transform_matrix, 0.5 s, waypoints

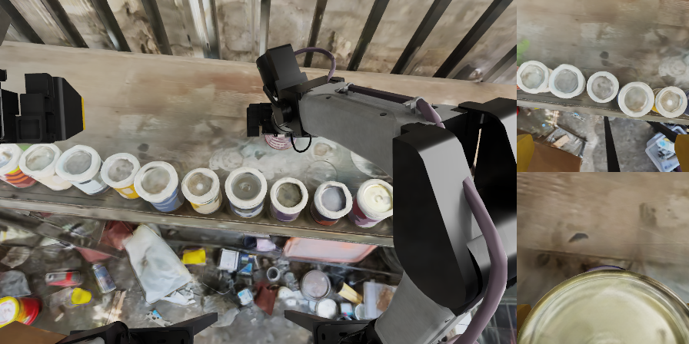R 434 -71 49, 47 0 -88, 0 -100 0, 94. L 273 252 312, 45 -2 -89, 0 -100 2, 94. Camera 78 3 584, 41 -3 -91, -3 -100 2
right matrix: 0.885 0.004 0.466 0.434 0.006 -1.000 -0.001 -0.071 0.466 0.003 -0.885 0.049; gripper: 0.094
left matrix: 0.891 -0.001 0.453 0.273 0.009 -1.000 -0.022 0.252 0.453 0.024 -0.891 0.312; gripper: 0.094

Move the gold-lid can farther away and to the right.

right matrix: 0.890 0.005 0.456 0.431 0.007 -1.000 -0.002 -0.072 0.456 0.005 -0.890 0.045; gripper: 0.091
left matrix: 0.891 -0.002 0.454 0.273 0.009 -1.000 -0.022 0.252 0.454 0.024 -0.891 0.312
